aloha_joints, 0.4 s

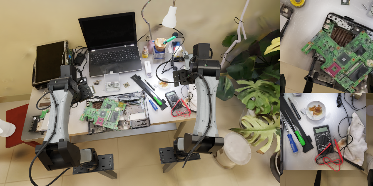R joints -12 77 99 -85 -6 -12, 273 -269 318, 46 0 -89, 3 -100 1, 98. L joints 1 77 80 -75 -5 -22, 276 251 227, 29 9 -95, 41 -91 4, 92. Camera -165 -22 972, 51 -3 -86, -11 -99 -2
[0.025, 1.351, 1.390, -1.308, -0.083, -0.386, 0.94, -0.206, 1.348, 1.720, -1.478, -0.098, -0.208, 1.00]

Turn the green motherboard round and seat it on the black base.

[0.001, 1.450, 1.150, -1.097, -0.062, -1.055, 0.92, -0.206, 1.348, 1.720, -1.478, -0.098, -0.208, 1.00]
